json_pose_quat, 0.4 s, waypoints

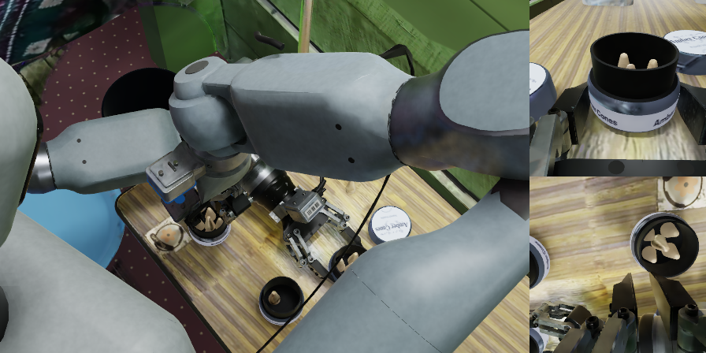R 305 19 80, 0 2 -100, 31 95 2, 16. L 360 -171 14, -16 -95 -27, -98 17 -1, 62. Camera 22 -237 960, 37 25 -89, 55 -83 0
{"right": {"position": [0.305, 0.019, 0.080], "rotation": [0.002, -0.155, -0.988, -0.008], "gripper": 0.016}, "left": {"position": [0.360, -0.171, 0.014], "rotation": [0.461, 0.511, -0.611, 0.391], "gripper": 0.062}}

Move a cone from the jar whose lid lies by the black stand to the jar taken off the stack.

{"right": {"position": [0.313, 0.047, 0.079], "rotation": [0.001, -0.137, -0.991, 0.000]}, "left": {"gripper": 0.055}}
